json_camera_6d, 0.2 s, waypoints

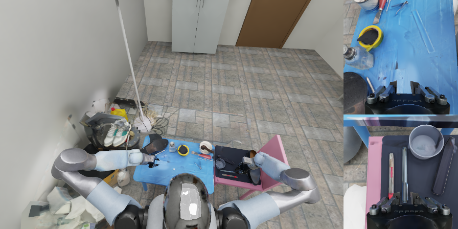R 520 465 1243, -27 56 78, 18 -77 61, 22. L -99 369 1170, 42 37 83, -7 93 -37, 29. Camera 1253, 2 -62 -79
{"right": {"position": [0.520, 0.465, 1.243], "rotation": [-0.946, -0.306, -0.109, 0.179, -0.769, 0.613], "gripper": 0.022}, "left": {"position": [-0.099, 0.369, 1.170], "rotation": [0.902, -0.096, -0.420, -0.075, 0.925, -0.372], "gripper": 0.029}}

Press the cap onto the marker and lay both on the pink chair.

{"right": {"position": [0.512, 0.441, 1.216], "rotation": [-0.946, -0.304, -0.112, 0.177, -0.774, 0.608], "gripper": 0.023}, "left": {"position": [-0.099, 0.369, 1.170], "rotation": [0.903, -0.099, -0.418, -0.074, 0.923, -0.377], "gripper": 0.029}}
